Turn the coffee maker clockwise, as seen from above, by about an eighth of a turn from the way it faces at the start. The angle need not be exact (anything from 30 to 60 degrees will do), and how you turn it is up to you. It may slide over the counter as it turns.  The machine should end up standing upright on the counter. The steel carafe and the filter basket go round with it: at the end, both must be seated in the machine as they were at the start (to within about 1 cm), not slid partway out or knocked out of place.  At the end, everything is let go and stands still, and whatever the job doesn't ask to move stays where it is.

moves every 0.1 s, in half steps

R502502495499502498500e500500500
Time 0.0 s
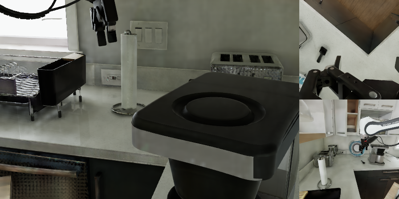C518 R476543481516596478466526590087e364478431

R513504482499510496500e500500500
R528510461498520490500e500500500
R548516435495534482500e498500501
R564522409494544474500e498500501
R573528389492554469500e496500501
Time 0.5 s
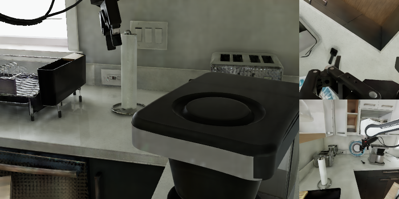C518 R481544474518595474479529593087e364478431

R574532373493560464500e496500501
R571534361493564460500e494502500
R568536354494566455500e492502501
R560538349497566452500e490502502
R549540348499564451500e487502501
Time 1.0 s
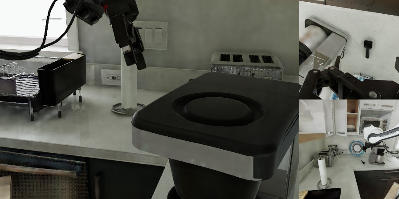C518 R496550446528587459529533590087e365478432

R537540351500562451500e484502502
R525540358500558451500e482504503
R514538368503554452500e480504503
R504538383504548455500e477504502
R494536395507544457500e475504503
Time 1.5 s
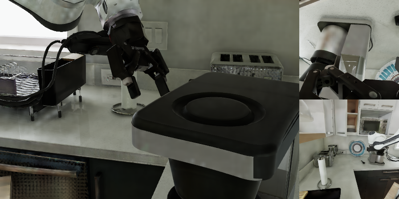C518 R502559421534578448566519573087e365478432

R489534410507538461500e475504503
R484532425508532465500e475504503
R482528441508524471500e475504503
R483520455506518476500e477504502
R484510470504512483500e478504504
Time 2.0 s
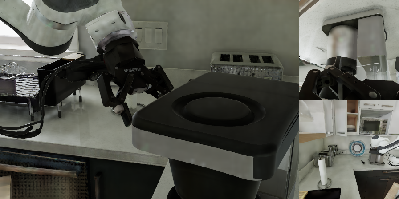C518 R501565408538574445580504560087e365478432

R489502483502508489500e480504503
R490498491501504491500
R493494494500502494500
R493494494
R493494494
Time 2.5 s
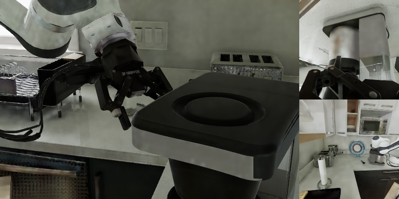C518 R500566407538574444581502558087e364478433

R493496494
R494496496
R495498498
hold
hold
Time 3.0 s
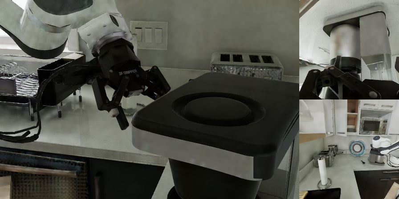C518 R499565406539573444581500558087e362478433

hold
hold
hold
hold
R507496478494502496460
R511492457488502490460
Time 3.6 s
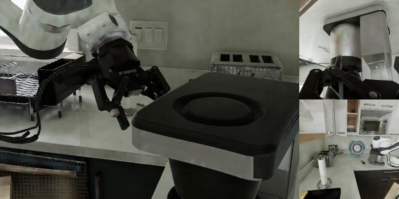C518 R500564405540572443582500558080e362478433

R519488433480504486460
R525490420477504485460
R531494424477506485460
R536498431477506485460
R539502445482504487460
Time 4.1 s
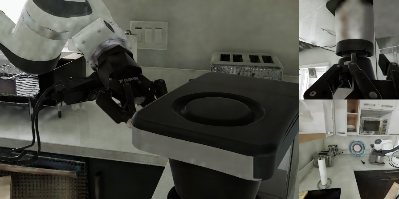C518 R502562391545558432583500555034e365478435

R541502456488504490462
R548498458493502494472
R554496456497502497481
R556496461499500498490
R556498468
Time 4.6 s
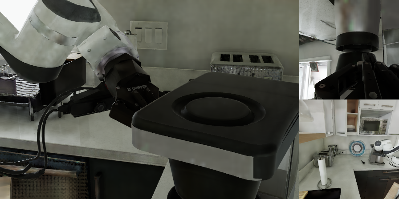C518 R507562383546553429584500555001e372477435

R556500479
R553500488
R555500498
R557498504
R559498509
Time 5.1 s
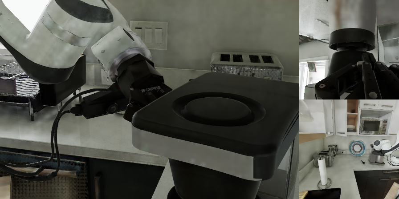C518 R512562382547553429584500555001e377477433

R562498517
R565498524
R571494535500502500500
R572494543502504499500
R571496550502506499500
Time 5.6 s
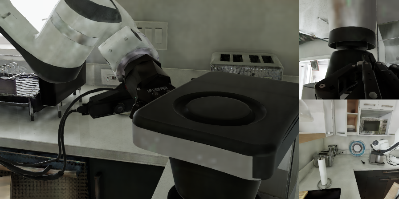C518 R514562381544552427585501552000e381477433

R571498556504510499500
R570498559504514499500
R570500561506516498500
R571500563506518498500
R572500560506518498500
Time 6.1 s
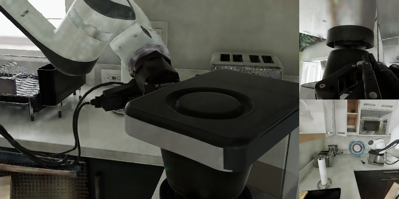C518 R516562387535551422591501541000e386477433

R572500558504520499500
R572500554504520500500
R573500551504522500500
R574500547506522500500
R574502542506524498500
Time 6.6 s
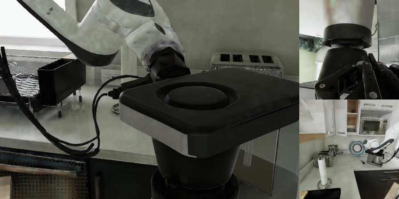C518 R519562394525551418596501529000e394478433

R573502540506524498500
R572502537504524500500
R571504535504526500500
R572504532504526500500
R573504530504526500500
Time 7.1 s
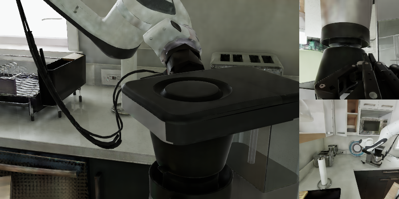C518 R522561400513551415599500515000e405481433

R575504527504526500500
R573506523504524500500
R569506519504522500500
R543508511504516500500
R515510507504512500500
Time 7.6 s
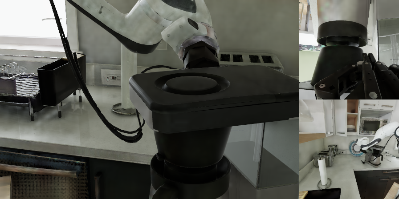C518 R528561405502551414600500502000e417486434

R489510521504508500500
R469508542504506500500
R466498569511504502500
R463488593517504504500
R462478602521504505500
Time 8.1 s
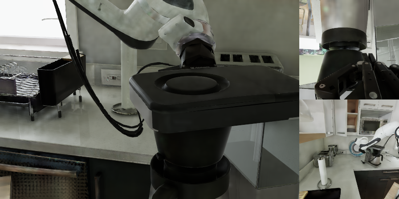C518 R526561413502555416600498501001e416486435

R467476581517504506500
R473450585526504507540
R476426593535504508540
R479436574531504509540
R482454554521500511540
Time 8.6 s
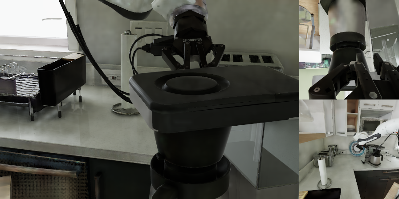C518 R524551426503566425600494499025e411484436

R484484530511500513540
R484506519508500514540
R485512516506500515540
R487512516506500515540
R490508514504500511532
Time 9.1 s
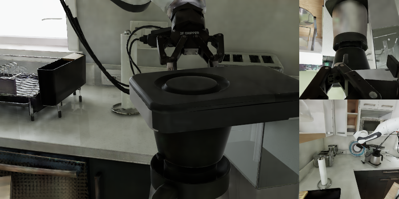C518 R522549428501569427600498499069e410483437

R498504511503500507523
R502502506501500504514
R503500501501500502506
hold
hold
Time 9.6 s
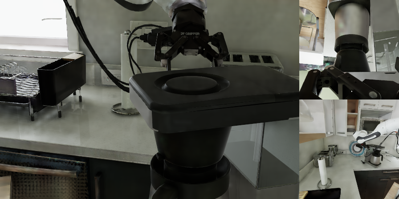C518 R522550430499569428600501499087e412484437

hold
hold
hold
hold
hold
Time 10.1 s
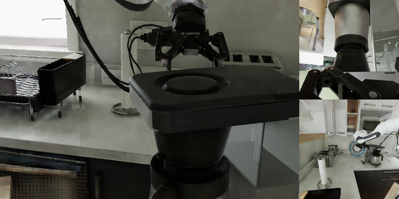C518 R522550430499569428600501499087e412484437

hold
hold
hold
hold
hold
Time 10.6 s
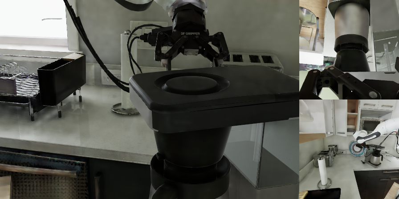C518 R522550430499569428600501499087e412484437

hold
hold
hold
hold
hold
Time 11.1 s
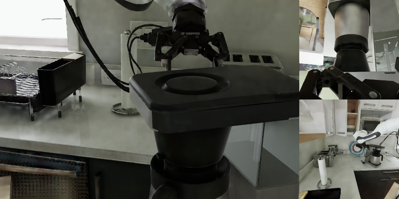C518 R522550430499569428600501499087e412484437

done
